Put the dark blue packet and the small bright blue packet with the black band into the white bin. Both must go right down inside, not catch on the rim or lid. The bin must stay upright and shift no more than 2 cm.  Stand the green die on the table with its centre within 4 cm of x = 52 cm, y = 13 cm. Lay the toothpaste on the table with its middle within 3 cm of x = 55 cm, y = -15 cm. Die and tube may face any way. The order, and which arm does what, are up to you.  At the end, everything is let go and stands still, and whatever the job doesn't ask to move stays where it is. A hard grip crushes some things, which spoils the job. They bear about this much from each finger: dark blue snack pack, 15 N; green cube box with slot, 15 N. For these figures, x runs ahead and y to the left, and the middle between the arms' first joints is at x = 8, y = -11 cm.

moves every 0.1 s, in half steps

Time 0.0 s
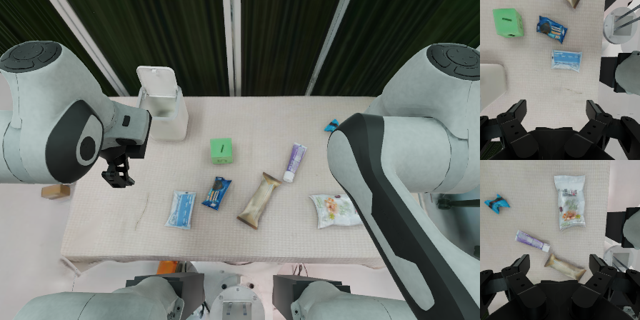C567 R562642305500600502496502400085e558559185 L437645306500600496497497400085e434558190

L511510508
L520520517
L546546540500498500500
L565564555502496499500
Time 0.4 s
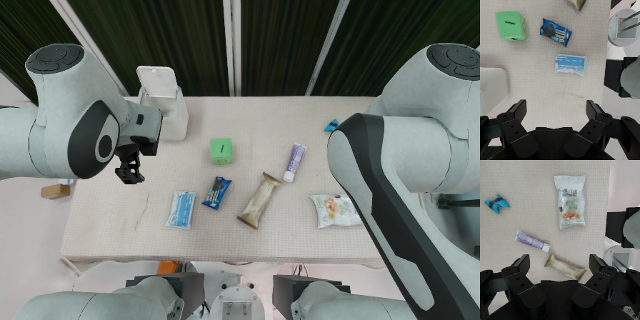C567 R562642305500600502496502400085e558559185 L443651310500600497498497400085e434555197

L579578566502496499500
L581578569502494499500
L580578572
L582578571501496502500
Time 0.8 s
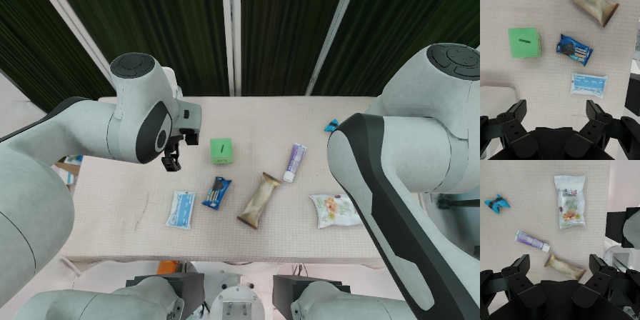C567 R562642305500600502496502400085e558559185 L459668324500600498501498400085e438551221

L579580570503494501500
L579578570
L572572565502496499500
L567566563
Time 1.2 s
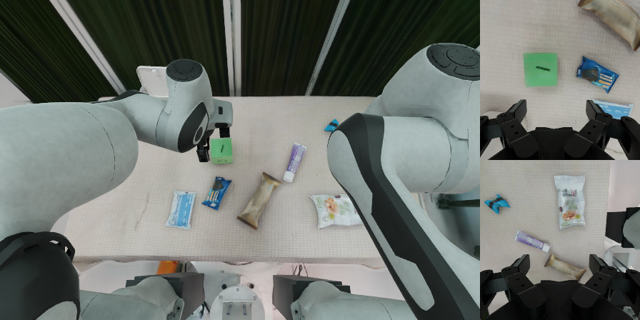C567 R562642305500600502496502400085e558559185 L475684337501600499504499400085e442553246

L552550550501496502500
L542542540
L528526524
L518516518
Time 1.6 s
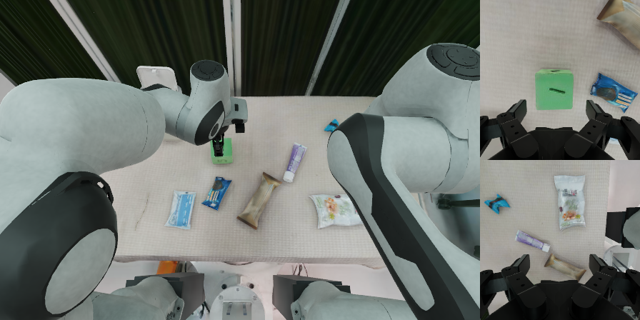C567 R562642305500600502496502400085e558559185 L483692344500600499506499400085e445558258

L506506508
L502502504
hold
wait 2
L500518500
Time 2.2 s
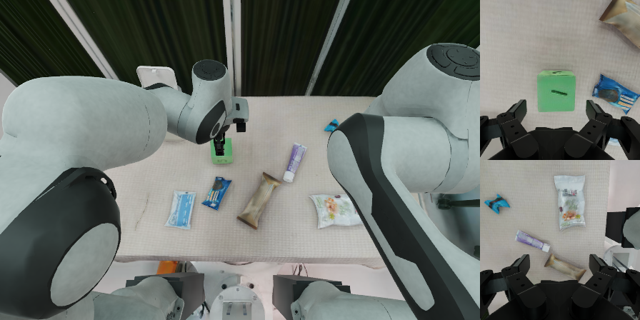C567 R562642305500600502496502400085e558559185 L483692345500600500506500400085e445559260

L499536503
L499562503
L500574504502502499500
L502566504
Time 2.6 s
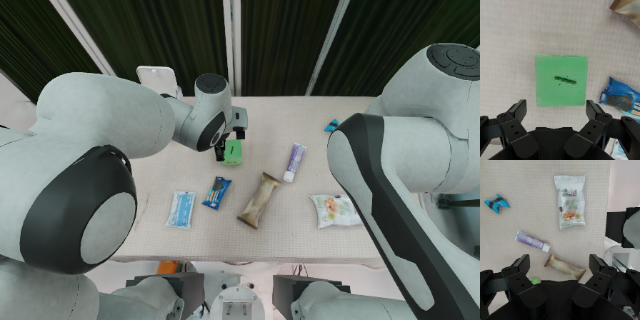C567 R562642305500600502496502400085e558559185 L483705345500600500505500400085e447563267

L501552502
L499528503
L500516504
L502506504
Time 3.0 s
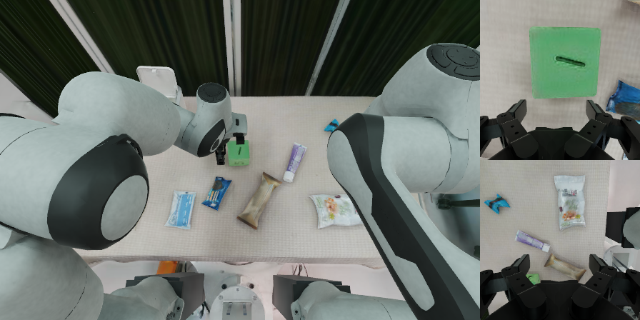C567 R562642305500600502496502400085e558559185 L483711345500600500505500400085e448566272

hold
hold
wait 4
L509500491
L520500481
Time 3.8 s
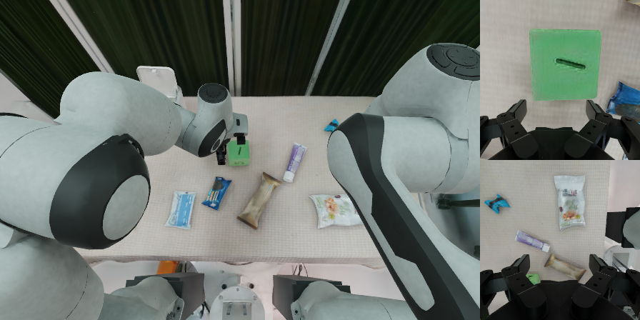C567 R562642305500600502496502400085e558559185 L484711345500600500505500400085e448567272

L543500483
L559498493
L555498504
L545500505
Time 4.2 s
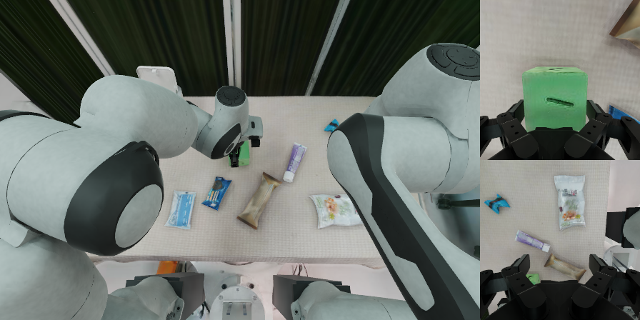C567 R562642305500600502496502400085e558559185 L495711343500600500505500400085e452567272

L523500502
L516500501
L508500498
hold
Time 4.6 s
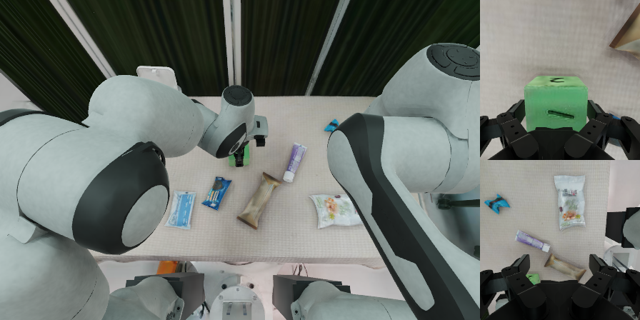C567 R562642305500600502496502400085e558559185 L498711343500600500505500400085e453568273

hold
hold
L500500500500500500483
L500500500500500500483
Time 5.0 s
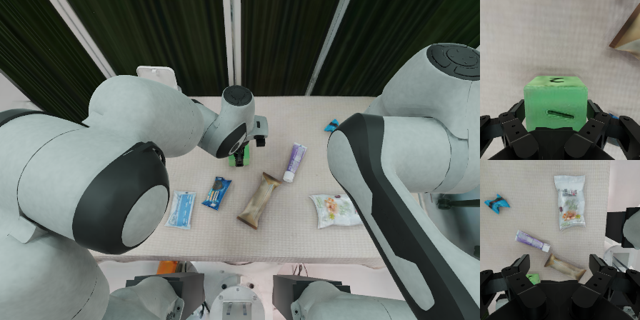C567 R562642305500600502496502400085e558559185 L498711343500600500505500400077e453568273

L500500500500500500486
L500500500500500500495
L497486499
L495470498
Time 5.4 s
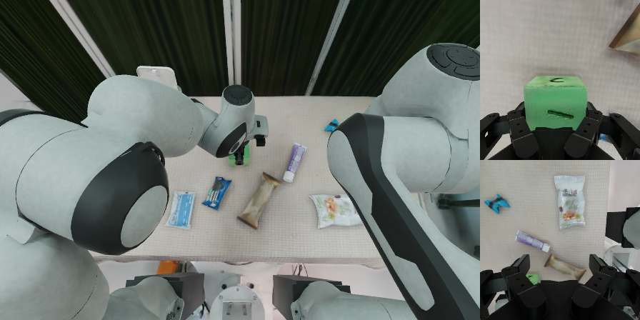C567 R562642305500600502496502400085e558559185 L498710344500600500505500400068e453567271

L482440495
L473420491
L469438491
L471466490
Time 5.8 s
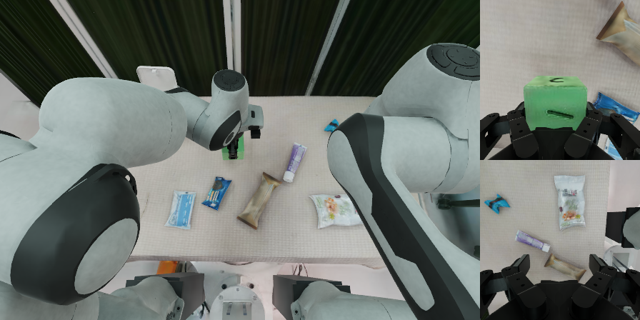C567 R562642305500600502496502400085e558559185 L493697343499600501505501400068e449561263

L488498493
L496500497
L504496500
hold
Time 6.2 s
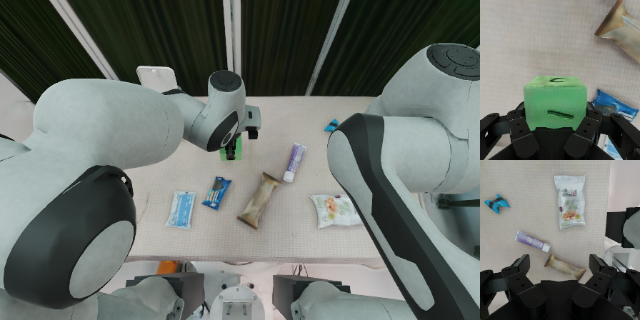C567 R562642305500600502496502400085e558559185 L492696342500600500505500400068e448560262

hold
hold
L485492496
L468484494
L422482483
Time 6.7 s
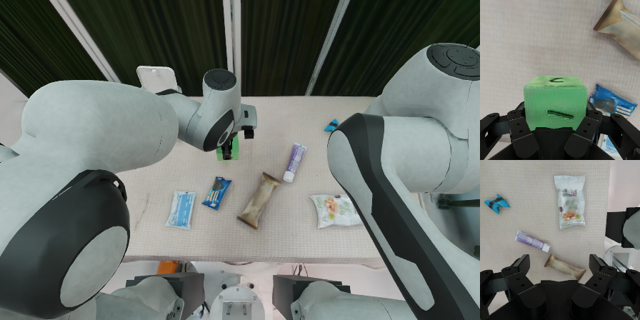C567 R562642305500600502496502400085e558559185 L487694341500600500505500400068e446559259

L390486476
L367496470
L368500472
L379510472
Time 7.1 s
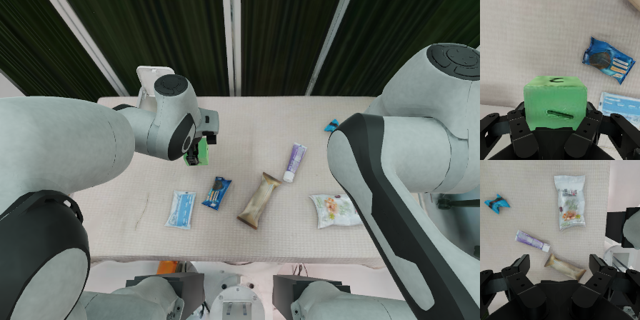C567 R562642305500600502496502400085e558559185 L460694336500600500505500400068e440555251

L386516476
L413528483
L434534488
L466528494
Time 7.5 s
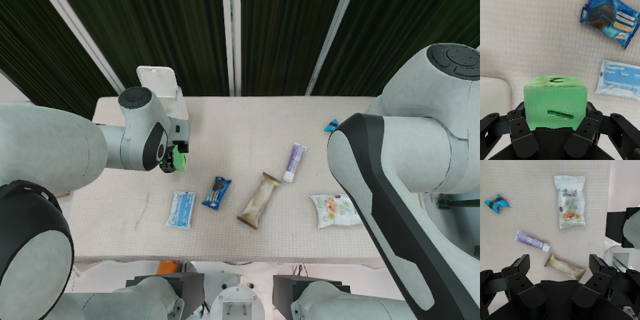C567 R562642305500600502496502400085e558559185 L443699332500600500505500400068e437554250

L479522497
L491508500
L498504501
L499500503
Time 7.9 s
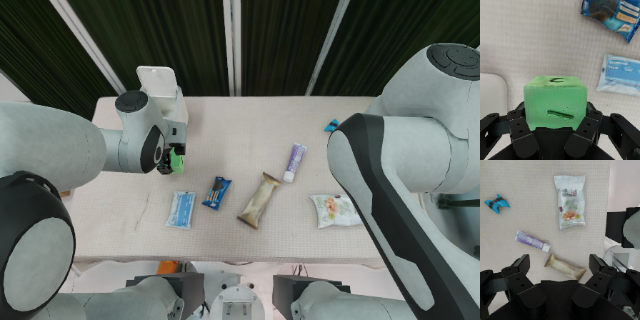C567 R562642305500600502496502400085e558559185 L441700332500600500505500400068e436555252

hold
L498516501
L500530500
L498546501
L499548503
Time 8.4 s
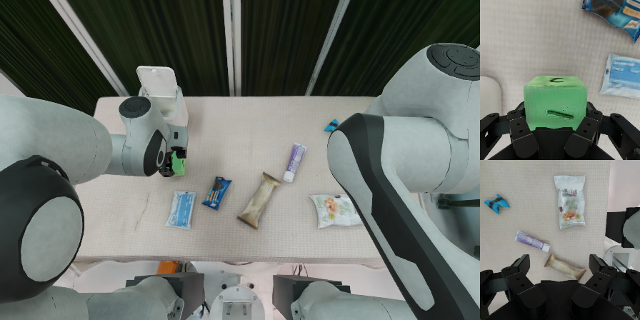C567 R562642305500600502496502400085e558559185 L441707331500600500505500400068e436557257

L497534504
L500520504
L499504503
hold
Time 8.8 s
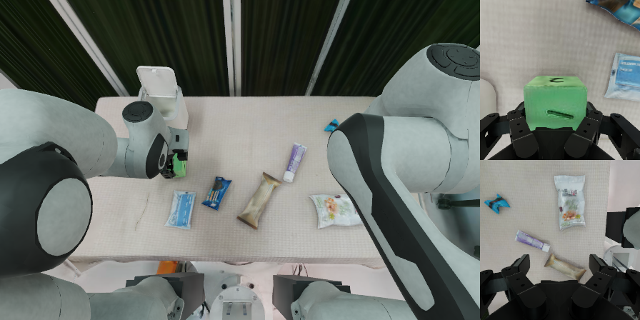C567 R562642305500600502496502400085e558559185 L441710332500600500505500400068e436559261

hold
hold
R496512506500494500480 L500502500500500500517
R495524512500486500480 L501500502500500500517
R487556529500470500483 L501484502500500500515
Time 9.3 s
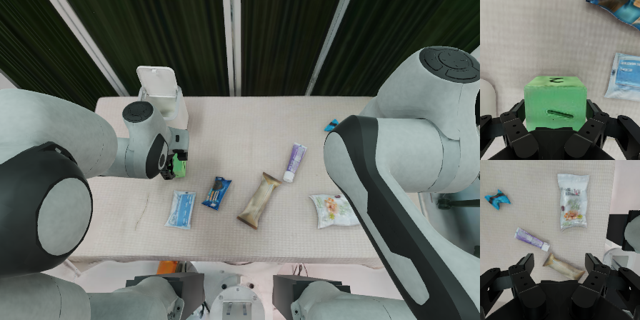C567 R561645306500600502505502400069e559558188 L441710332500600500505500400082e436558260

R483578542498458501492 L501468502500500500505
R479598553498450501500 L496426496
R478600555499448498500 L491396491
R478598555500446500500 L455390477
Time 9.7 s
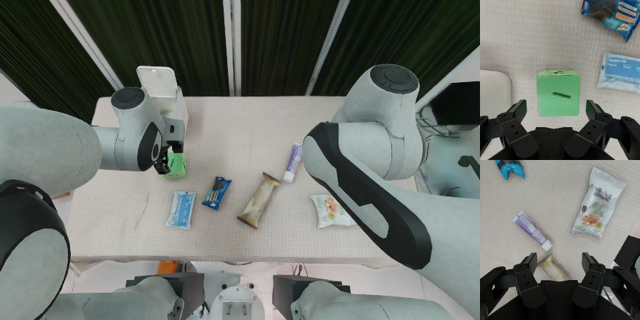C567 R556664316500600501541501409065e562552208 L439694332500600501505501400085e436554247

R476598552500446500500 L425408466
R478598555500446500500 L394438456
R476600556499446498500 L388450455
R479590553499452498500 L386454454
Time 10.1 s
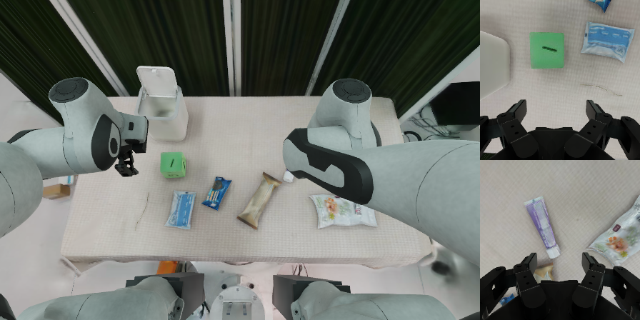C567 R551685326500600500574500432065e560551233 L418681324500600500505500400085e434550229

R482582549500456500500 L384454455
R487562537500464500500 L388452455
R487552529498472501500 L388452455
R492532520500482500500 L395456458
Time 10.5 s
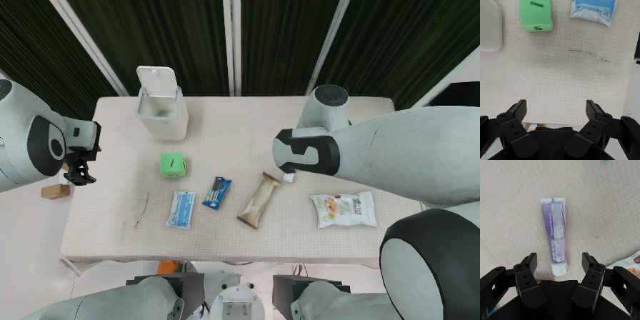C567 R548698333500600500588499452065e557555249 L394671315500600501505501400085e433550218

R494520514501490502500 L401460462
R497508504 L425468470
L439474476
L463482485
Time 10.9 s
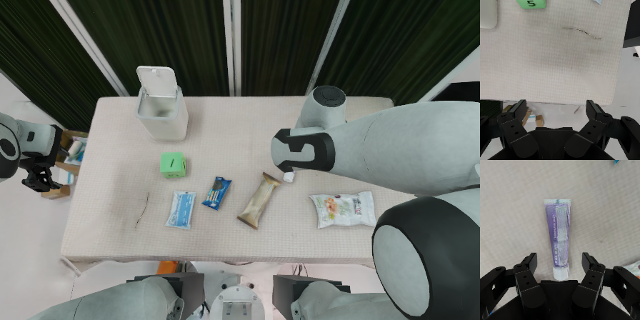C567 R548699334500600500589500455065e556556252 L379665309500600500505500400085e432551215

L477488489
L493496495
hold
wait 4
R501514502
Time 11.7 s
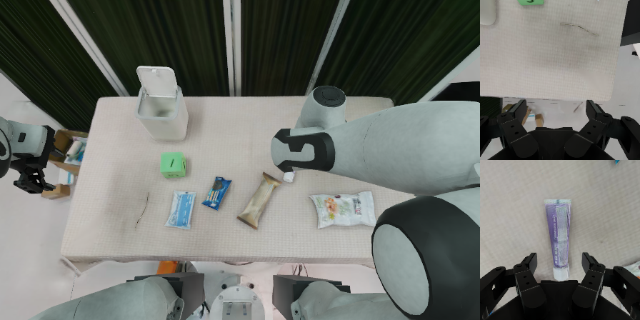C567 R548700334500600500589500455065e556557253 L377664308500600500505500400085e432551215

R501530502500498500500
R501554502
R499564503500498500500
R499556503
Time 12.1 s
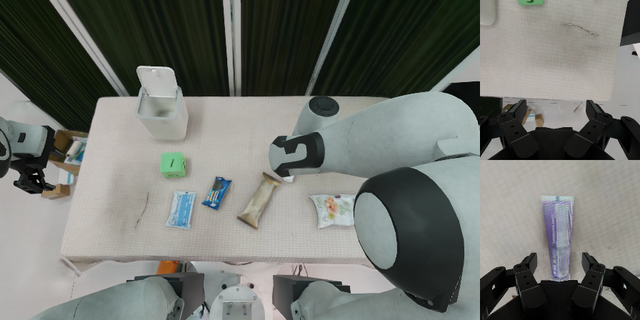C567 R548711334500600500590500456065e555560260 L377664308500600500505500400085e432551215

R499542503
R501522502
R500514500
R501506502
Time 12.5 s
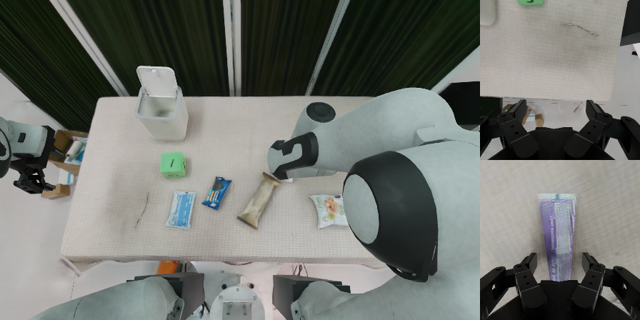C567 R548716335500600500590500456065e554563265 L377664308500600500505500400085e432551215

R498500501
hold
hold
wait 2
R502498499500500500460
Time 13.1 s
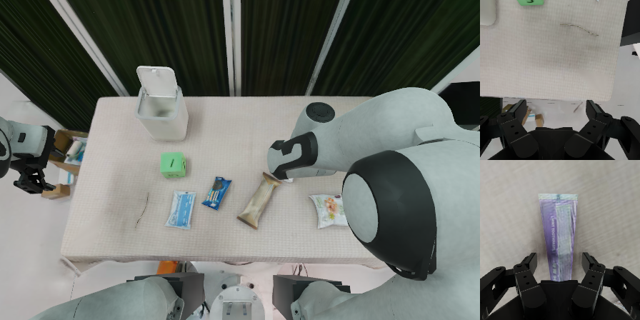C567 R548716335500600500590500457064e554563266 L377664308500600500505500400085e432551215

R502498499500500500460
R502498499500500500460
R499500498500500500460
R500500500500500500460
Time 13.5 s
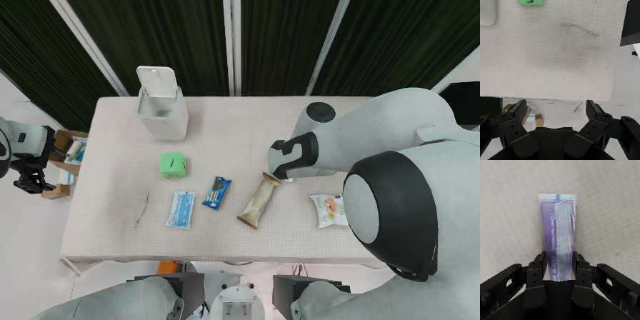C567 R548715335500600500590500456033e554563265 L377664308500600500505500400085e432551215

R500500500500500500464
R497482499500500500470
R497464499500498500470
R475426503500494500470
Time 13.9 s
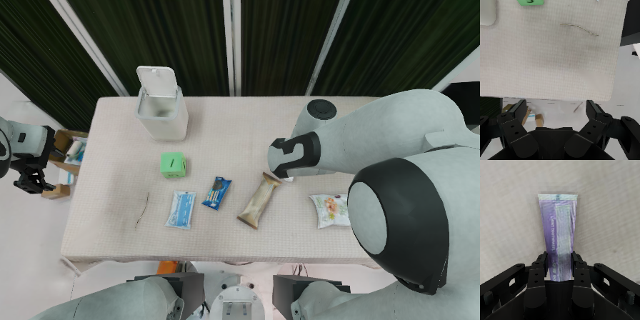C567 R547710335499600500591501458030e554561262 L377664308500600500505500400085e432551215

R458406505500492500490
R409426509499484498490
R378460511499478498490
R369508515499478498490
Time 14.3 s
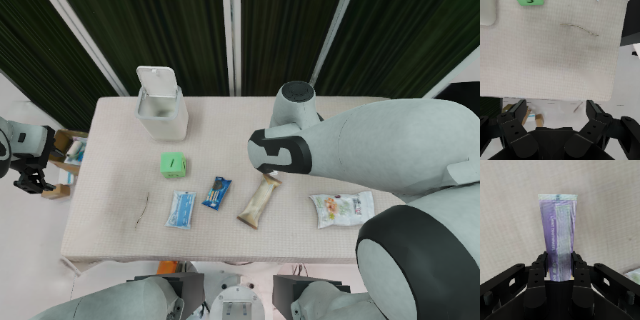C567 R527698336500600500595500470030e551557254 L377664308500600500505500400085e432551215

R386526518500480500490
R430550517500486500490
R451564513502492499490
R479564508
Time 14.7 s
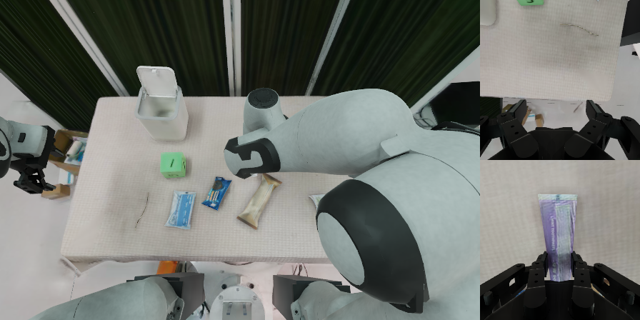C567 R512709338500600499598500479030e545563263 L377664308500600500505500400085e432551215

R490554507
R499530507
R499520507
R498508505
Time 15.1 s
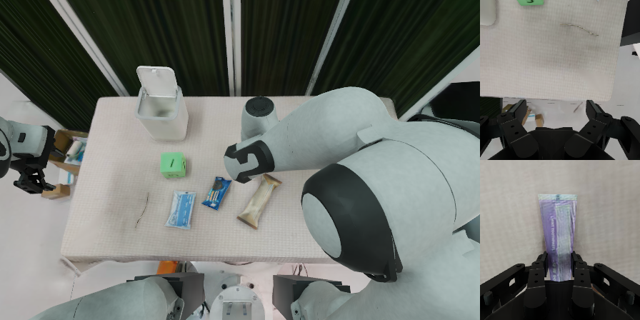C567 R511715338500600500598500479030e543567268 L377664308500600500505500400085e432551215

R498502505
hold
hold
R499500503500500500540
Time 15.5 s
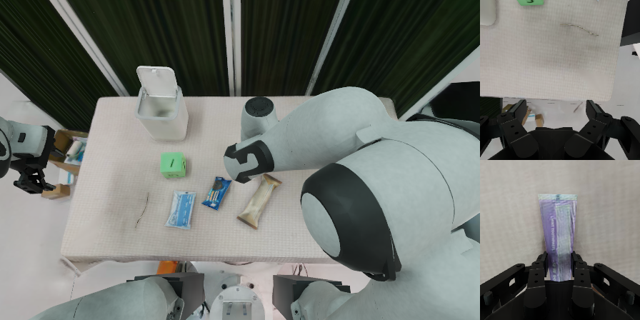C567 R511715338500600500598500479030e543567268 L377664308500600500505500400085e432551215

R499500503500500500540
R499482503500500500540
R500462500500500500540
R515428504500496500539
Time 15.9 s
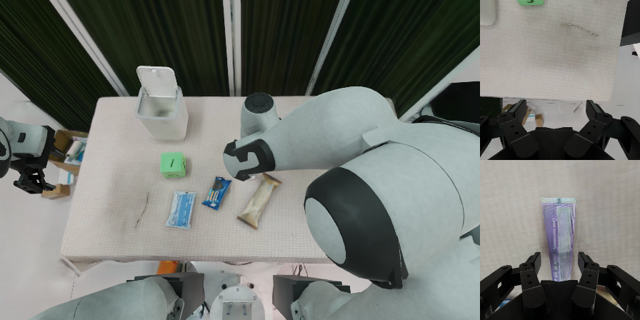C567 R511710339500600500598500480058e544565266 L377664308500600500505500400085e432551215

R532408506500492500531
R577430525498484501522
R607462536498474501514
R630500547498470501506
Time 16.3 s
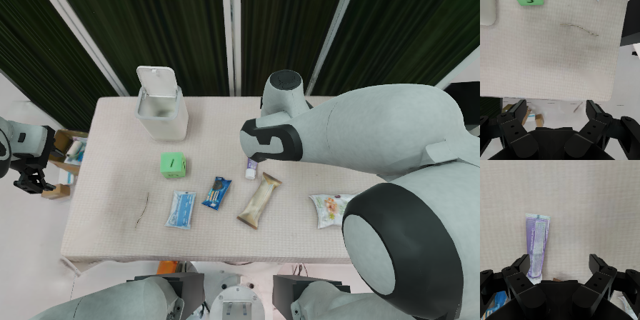C567 R529698345500600500600500494085e552560259 L377664308500600500505500400085e432551215

R629506550498470501500
R623506551498470501500
R623506551499470503500
R625506550501468502500
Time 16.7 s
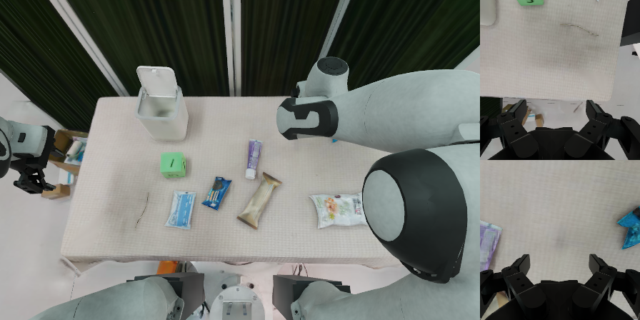C567 R556699356500600500599500517084e560563265 L377664308500600500505500400085e432551215

R625508550501468502500
R618506549498470501500
R612506547498472501500
R590504538500478500500
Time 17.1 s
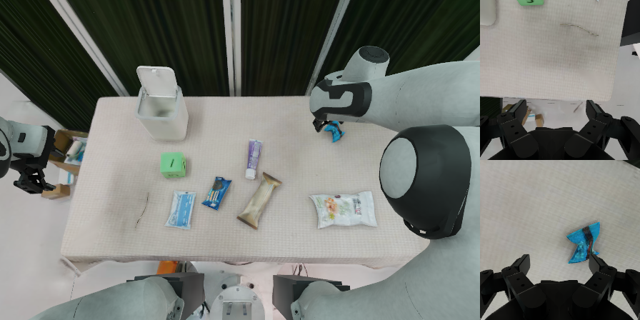C567 R581700365500600500593500537084e568568271 L377664308500600500505500400085e432551215

R570504530500482500500
R540502518498488501500
R525500514499494503500
R510500506
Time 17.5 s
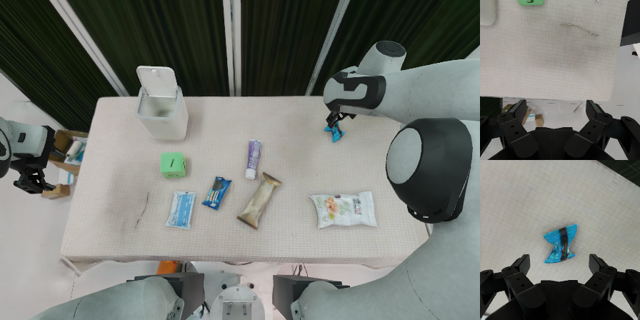C567 R590701369500600500590500544084e572570274 L377664308500600500505500400085e432551215

hold
R496500500
R496500500
hold
